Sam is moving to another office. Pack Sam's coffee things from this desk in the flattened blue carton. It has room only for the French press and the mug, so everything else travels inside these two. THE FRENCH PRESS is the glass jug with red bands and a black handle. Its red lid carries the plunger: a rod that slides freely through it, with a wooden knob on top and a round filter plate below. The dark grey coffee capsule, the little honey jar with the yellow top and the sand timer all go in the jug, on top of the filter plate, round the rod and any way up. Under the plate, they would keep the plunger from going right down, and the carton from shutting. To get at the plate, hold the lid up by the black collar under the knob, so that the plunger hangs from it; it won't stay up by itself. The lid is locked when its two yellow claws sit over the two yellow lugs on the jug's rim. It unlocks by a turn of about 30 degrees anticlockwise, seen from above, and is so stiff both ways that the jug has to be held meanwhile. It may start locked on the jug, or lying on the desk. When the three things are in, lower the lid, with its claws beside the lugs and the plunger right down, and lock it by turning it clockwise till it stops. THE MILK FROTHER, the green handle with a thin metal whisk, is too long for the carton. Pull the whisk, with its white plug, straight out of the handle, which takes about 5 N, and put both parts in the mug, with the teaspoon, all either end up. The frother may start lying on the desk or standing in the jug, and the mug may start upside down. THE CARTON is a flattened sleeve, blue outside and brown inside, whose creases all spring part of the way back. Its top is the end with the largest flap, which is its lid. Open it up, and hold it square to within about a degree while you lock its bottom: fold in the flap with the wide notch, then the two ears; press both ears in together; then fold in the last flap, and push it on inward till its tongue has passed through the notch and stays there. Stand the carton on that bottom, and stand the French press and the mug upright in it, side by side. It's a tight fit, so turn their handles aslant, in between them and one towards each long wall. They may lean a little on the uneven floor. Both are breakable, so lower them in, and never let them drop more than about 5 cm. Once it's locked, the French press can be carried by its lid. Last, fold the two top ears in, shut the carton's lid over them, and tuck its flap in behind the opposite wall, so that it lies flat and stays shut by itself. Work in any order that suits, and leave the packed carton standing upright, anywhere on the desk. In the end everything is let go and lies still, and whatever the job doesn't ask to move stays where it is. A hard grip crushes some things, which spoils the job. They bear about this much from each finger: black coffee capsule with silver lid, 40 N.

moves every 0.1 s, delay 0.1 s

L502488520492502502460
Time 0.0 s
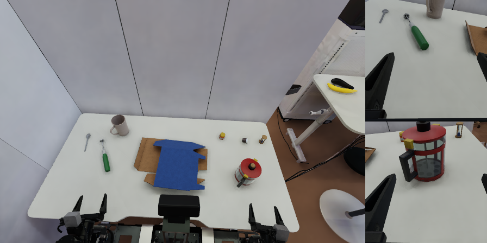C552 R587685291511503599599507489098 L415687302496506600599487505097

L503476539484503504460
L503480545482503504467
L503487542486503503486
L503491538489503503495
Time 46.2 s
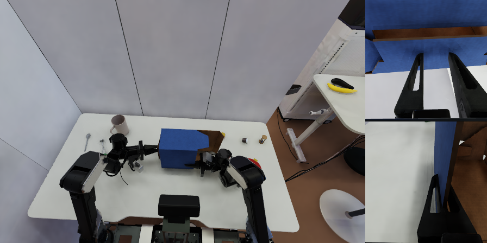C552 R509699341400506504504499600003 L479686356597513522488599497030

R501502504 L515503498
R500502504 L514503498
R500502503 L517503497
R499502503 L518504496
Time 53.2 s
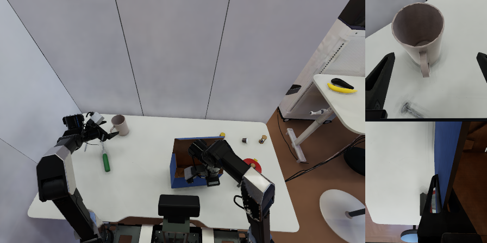C552 R534682318507600507488494599003 L416680385548553570579509440096

R499505504 L495500507495496498500
R499505504 L494499507495496497500
R499505504 L495499507496496497500
R499505504 L495500507496496498500
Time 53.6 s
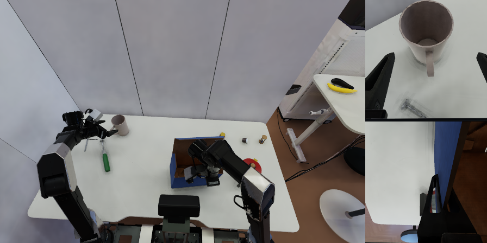C552 R534682318507600507488494599003 L414680387546556569583502444096

R499505504 L497501504497498499500
R499505504 L499500502
R499505504
R499505504
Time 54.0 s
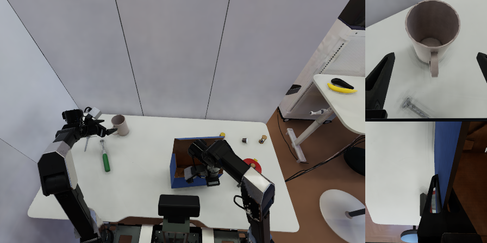C552 R534682318507600507488494599003 L413680388544558568584500446096

R499505504
R499505504
R499505504
R499505504
R500505504
R500505504
R500505504
R499505504
R499505504
R500505504498501500525 L507507511501498500500
R500505504498501500525 L513515521501495500500
R501501505500500501516 L519521525
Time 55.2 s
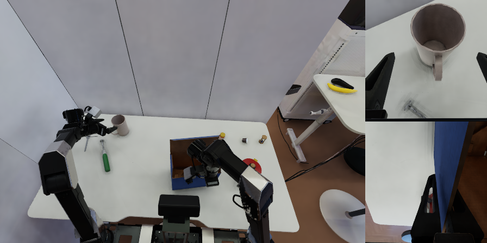C552 R534685318508600504489497599018 L413681391542557571586500449096

R500494504502500503500 L519524524499499500500
R499480502510500505500 L513519520
R499468500517500508500 L511512516
R497460497519500513500 L506505509
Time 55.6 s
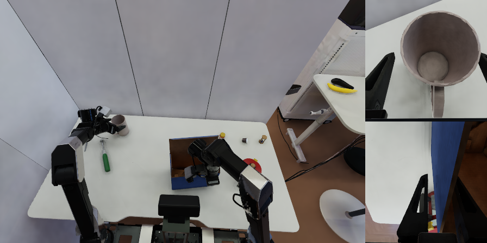C552 R535683319507599508490492599026 L419690399540559570587499451096

R497458494517500516500 L503500504
R498458495515501518500 L502498501501500501460
R499458496515501519500 L501498501501500501460
R508464487508498519540 L502498501501501500460
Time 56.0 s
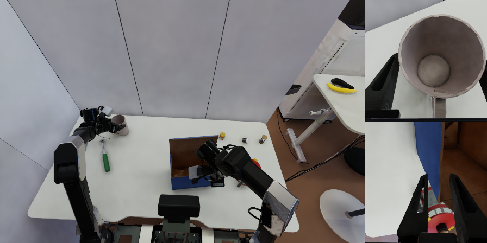C552 R534670318491596528494471596026 L420691400540559571587499451078

R517469479500495520540 L502498501501501500460
R528479483496496519535 L501498501501500500460
R533487490496499517516 L501498501501500500460
R536499499494501516506
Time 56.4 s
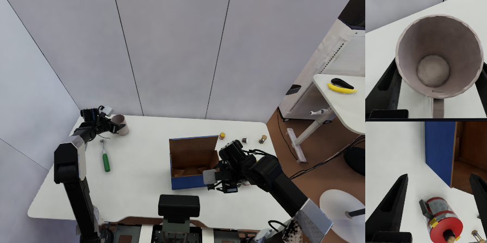C552 R538663309465591522492474596073 L420691401540558571587500451073

R536507506493501516500
R535514518493504515500
R532520525492505514500
R523516521494505508500
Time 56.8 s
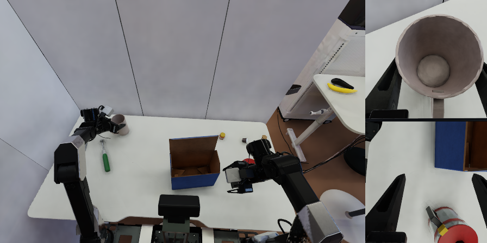C552 R548665310444582510490481598076 L420690401540558571587500451073

R516518525494504507500
R508520528495500511500
R508520527494501509500
R504523529493500509500
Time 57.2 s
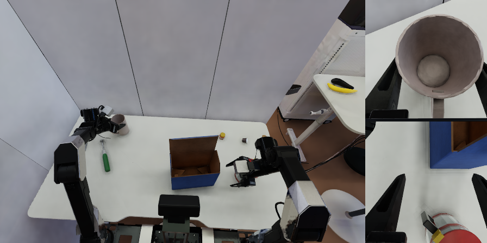C552 R553671317433574505493487599076 L420690401540558571587500451073

R498523531494498510500
R496524530494498509500
R498518522496499505500
R497516517496499504500
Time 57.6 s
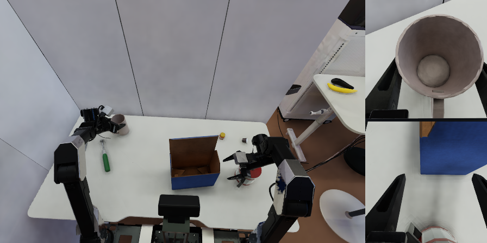C552 R553679326424565498492494600076 L420690401540558571587500451073

R495513515497498504500
R495514513497498503500
R495512511497498503500
R495509509498498503500
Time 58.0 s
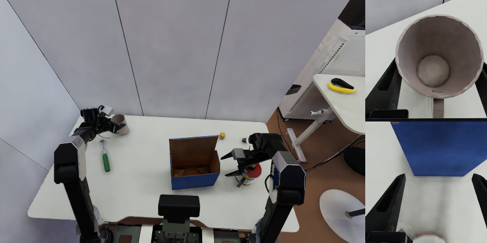C552 R552682330421562495492498600076 L420690401540558571587500451073

R495508508499498502500
R496507507499498502500
R496506507
R496507507499499502500
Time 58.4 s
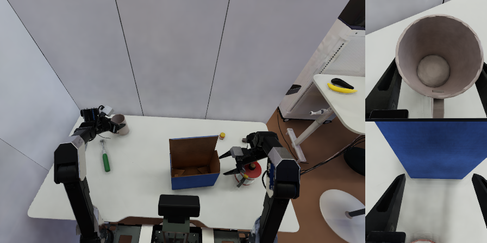C552 R551685333419558491490501599076 L420690401540558571587500451073

R496505506
R497503504
R497501502
R498500502
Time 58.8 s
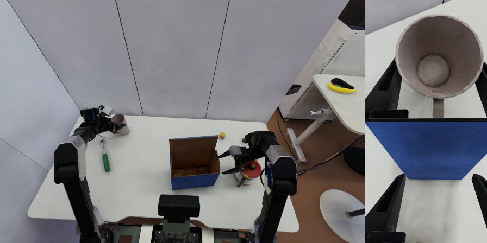C552 R550687334418557490490503599076 L420690401540558571587500451073

R498499502
R498499502
hold
hold
hold
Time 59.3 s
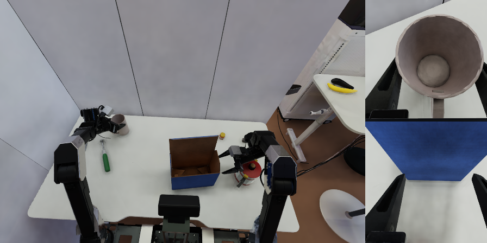C552 R550687335418557490489502599076 L420690401540558571587500451073

hold
R495497494501501500500
R489495487502503500500
R486494485502503500500 L501488490
R486493487502502500500 L502477480500501500490
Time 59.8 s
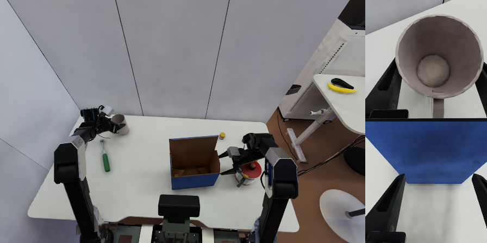C552 R547687333418557493492502600076 L420690400540558571587500451073

R489495491502502500500 L502475480
R489497493502502500500 L501485475501502501490
R489497493501502500500 L500496466499503500490
R489497492501502500500 L500500463
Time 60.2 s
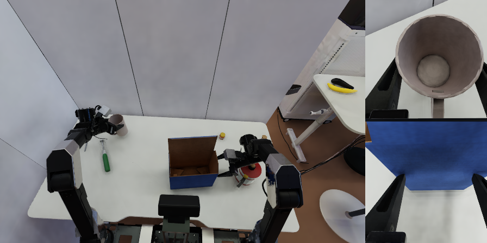C552 R543687331418557497496501600076 L421682393541557571586501450073

R485497491501504500500 L500497463500503500490
R481497490501506500500 L501497462501505501490
R479497488502506500500 L499498463500504500490
R478496488503505500500 L501499463499505500490
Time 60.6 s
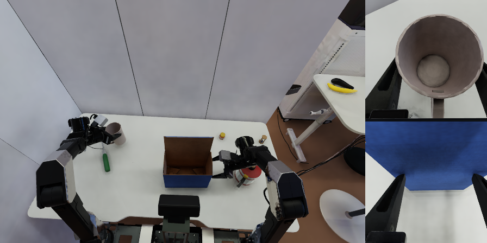C552 R537687330418557504506503600076 L421681377545557568583501444073

R477496488503505500500 L503500462499506500490
R477496488503505500500 L504500463499506500490
R477497488502505500500 L506500464499507500490
R476497490502506500500 L509501463499508499490
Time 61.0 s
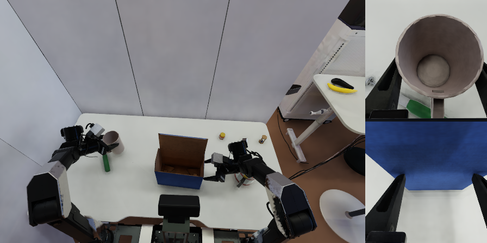C552 R530687328419558512516502599076 L422680365550557565578501438073

R477497491502505500500 L510502465499508499490
R476497490502505501500 L513502466499509500490
R476498492501506501500 L516502466499511500490
R476499492501505500500 L517501467499511499490
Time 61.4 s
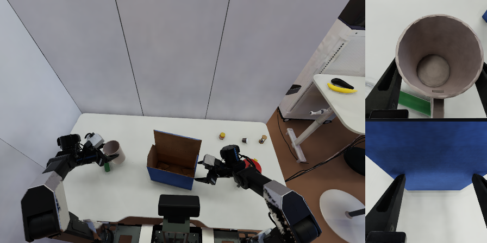C552 R521686327421557523529501596076 L427680349559557556568502427073

R476499493501505500500 L519502469498511499490
R475500494500505500500 L523502470499511500490
R476501494500505500500 L524502472499511499490
R475502495500505500500 L527502472499512499490
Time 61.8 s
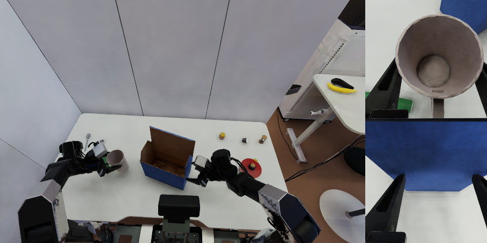C552 R512685327424557532539500592076 L434681337567558546556501417073

R475502496500506500500 L529503473499512499490
R475503497499505499500 L529503474499512500490
R475503498500505499500 L529503475499512500490
R475503499500506499500 L531503476499512500490
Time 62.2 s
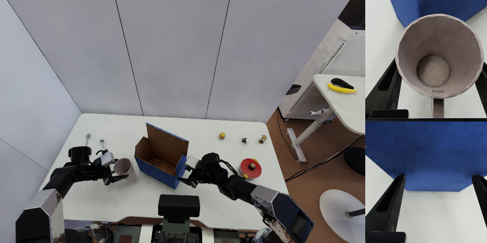C552 R504685327428557540548500588076 L445681327574557535542500409073

R475504498499506500500 L530503478500511500490
R478503499499505500500 L531503479500511500490
R481504500500504499500 L533504479500510500490
R484504500500504499500 L532503479500510500490
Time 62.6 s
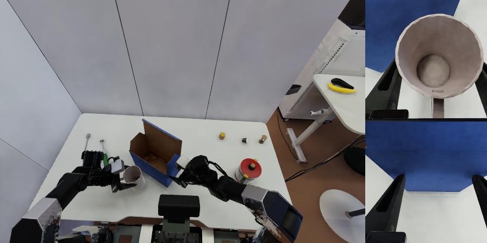C552 R496685329432557547556500583076 L456683319578558524530500405073

R485505500499503499500 L532503479500510500490
R486505501499503499500 L533504480500510500490
R488504501499504499500 L533504480500510500490
R503499493 L530507481500509500490
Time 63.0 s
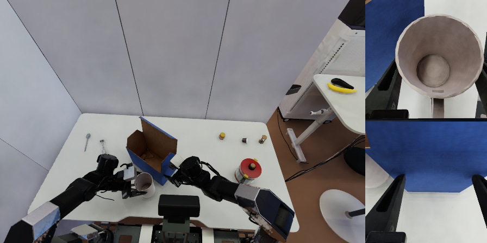C552 R491685330435556550561500579076 L469683311580558515519500402073

R515493486 L527510484500508500490
R520488486 L522512486499506500490
R513487491 L513508491499504500490
R512490493 L504507496
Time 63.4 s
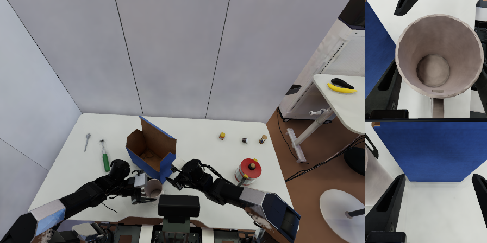C552 R494683326436558550561500579076 L478686306582557508510500401073

R512493492 L501507499
R512494492 L500507500
R510492494 L500507500
R509494495 L500506500
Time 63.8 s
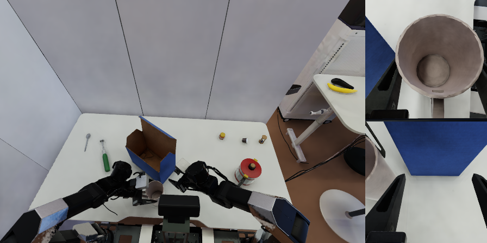C552 R498681323435557550561500579076 L479688305582557508509500400073

R508495495 L499506500
R508496495 L499505500
R508496495 L500505500
R507497496 L500504500
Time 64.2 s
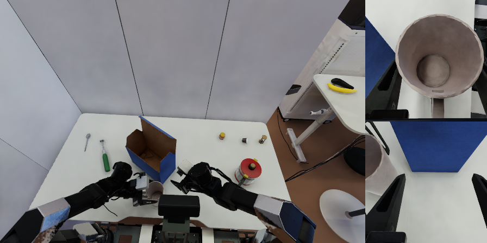C552 R500679321435557550561500579076 L479689305582557507509500400073

R505498498 L499503500
R503500499 L499502500
R502501500 L500502500
R502501500 L500502500
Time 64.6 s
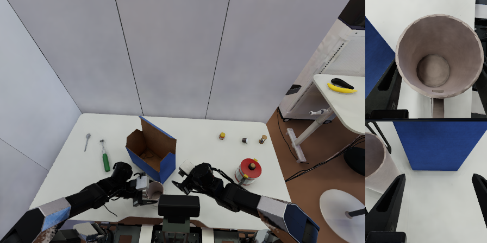C552 R501678321435557551561500579076 L479690305582557507509500400073

R502501500
hold
hold
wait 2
L500501500500500501525
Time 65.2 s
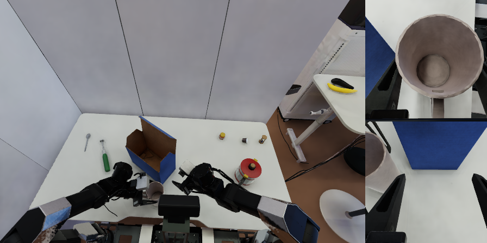C552 R501678320436557551562500579076 L479690305582557507509500400073

L500501500500500501525
L500500500500500500520
hold
hold
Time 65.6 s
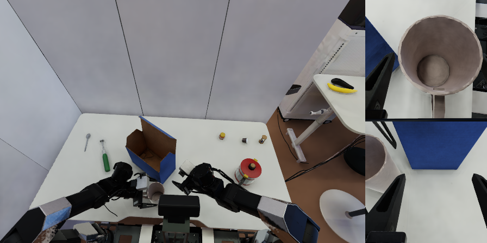C552 R501678320436557551562500579076 L479690305582557507509500400096

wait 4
L485483498
L469466496
L465465508501492499460
L467477518500486500460
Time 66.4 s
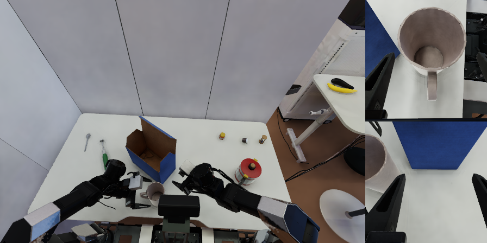C552 R501678320436557551562500579076 L471684304581559506508499400089

L477490514499489501460
L476496515498488501463
L471500518498485502476
L475501516498487502491
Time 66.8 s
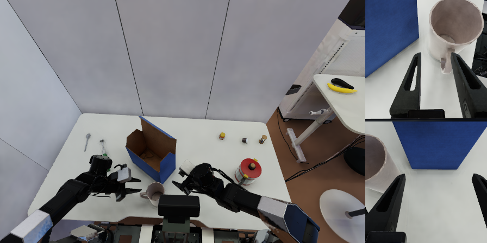C552 R501678320436557551562500579076 L461680310578560518525497403031

L475503515498487502500
L470506517498485502500
L473506515498487501500
L473507515497487501500
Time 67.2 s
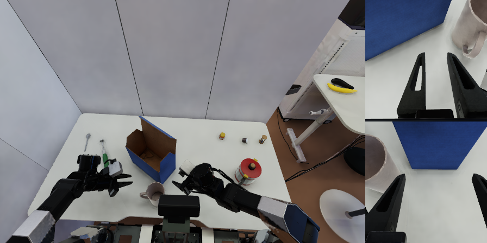C552 R501678320436557551562500579076 L451682317571563531542497409027

L470509516497486501500
L472509514497487501500
L471509514497487501500
L469510515497486502500
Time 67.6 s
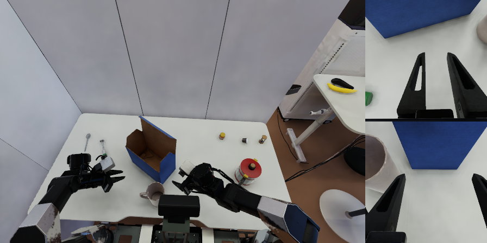C552 R501678320436557551562500579076 L440685323564565541557495418027

L471509514498487502500
L471509515498486502500
L468509516498485502500
L471509514498487501500
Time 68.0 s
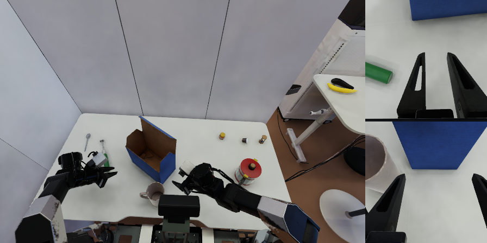C552 R501678320436557551562500579076 L429688329554568550571495430027

L471509514497487501500
L468510515497485501500
L472508514498487501500
L471507514498487501500
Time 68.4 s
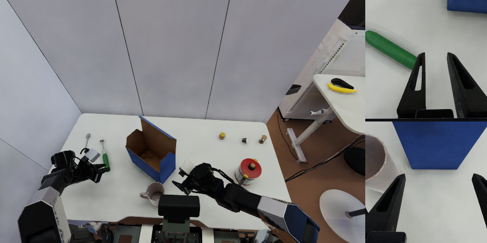C552 R501678320436557551562500579076 L418692335543571556583494444027

L468507516498486502500
L472506515498487502500
L472505515498487501500
L468504517498486501500
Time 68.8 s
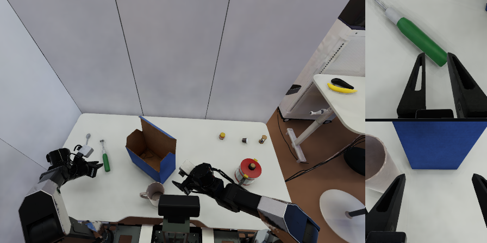C552 R501678320436557551562500579076 L407695341530574560592494461027

L472503516499488502500
L472504516499488502500
L469504517498486502500
L473503515498488501500
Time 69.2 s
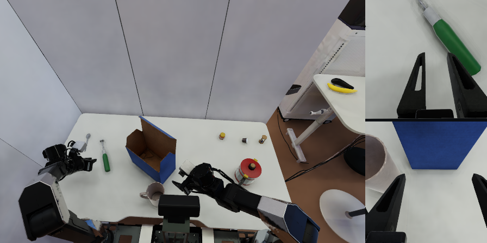C552 R501678320436557551562500579076 L398697347519576562597495475027

L473504516498488501500
L471504516498487502500
L473504516499488502500
L485501509500493501500
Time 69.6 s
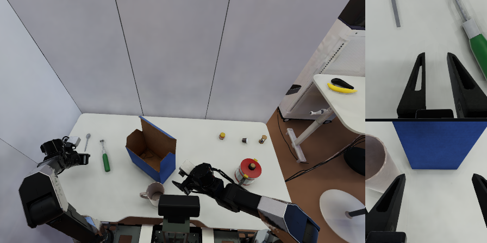C552 R501678320436557551562500579076 L385699354505579561600497496027

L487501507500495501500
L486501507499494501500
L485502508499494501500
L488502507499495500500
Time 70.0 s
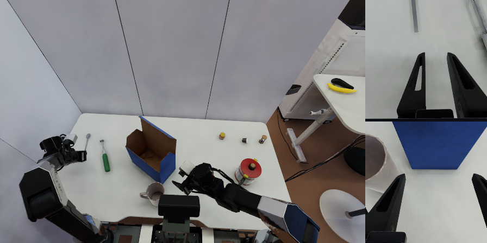C552 R501678320436557551562500579076 L380700357498580560600499504027

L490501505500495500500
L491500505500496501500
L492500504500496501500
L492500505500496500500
